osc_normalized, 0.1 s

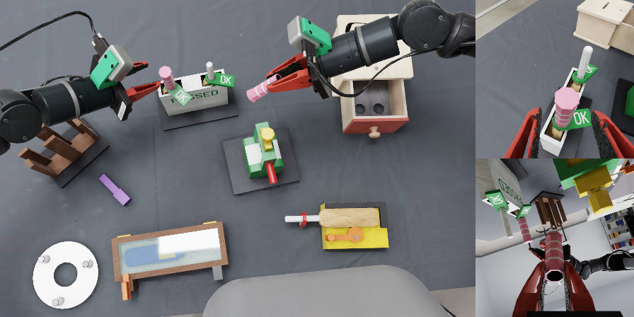R 474 -33 279, -4 88 -47, -94 12 31, 20. L 533 188 225, 40 -77 -50, -88 -47 1, 38. Camera 211 64 921, 22 -3 -98, -12 -99 0

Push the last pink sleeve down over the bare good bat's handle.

[0.018, 0.106, 0.090, 0.098, 0.055, -0.054, 1.00, 0.000, 0.000, 0.000, 0.000, 0.000, 0.000, 0.23]
